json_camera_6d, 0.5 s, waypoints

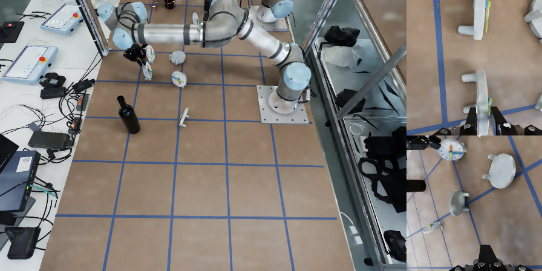R 12 -623 1230, -33 89 31, 28 -22 93, 0. L -328 -390 1242, 28 47 84, 96 -12 -25, 19. Camera 1008, 4 -48 -88
{"right": {"position": [0.012, -0.623, 1.230], "rotation": [-0.900, -0.395, 0.182, 0.284, -0.217, 0.934], "gripper": 0.000}, "left": {"position": [-0.328, -0.390, 1.242], "rotation": [0.014, -0.874, 0.485, 0.960, -0.124, -0.251], "gripper": 0.019}}

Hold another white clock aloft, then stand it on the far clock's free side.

{"right": {"position": [0.012, -0.623, 1.230], "rotation": [-0.900, -0.395, 0.182, 0.283, -0.216, 0.935], "gripper": 0.000}, "left": {"position": [-0.331, -0.397, 1.228], "rotation": [0.015, -0.874, 0.485, 0.960, -0.123, -0.251], "gripper": 0.040}}
